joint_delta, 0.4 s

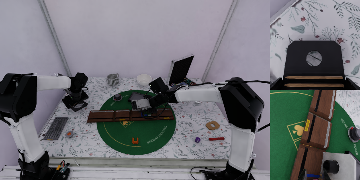R joints 43 111 76 -15 -24 -65, 320 -15 95, 16 68 -71, 86 27 44, 23. L joints -11 108 74 -42 -26 -56, 397 398 61, 29 38 -88, 75 -66 -3, 89. Camera -167 -1 655, 76 2 -65, 2 -100 0

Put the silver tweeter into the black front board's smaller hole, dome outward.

R505533500632319421499 L499384441483673665488
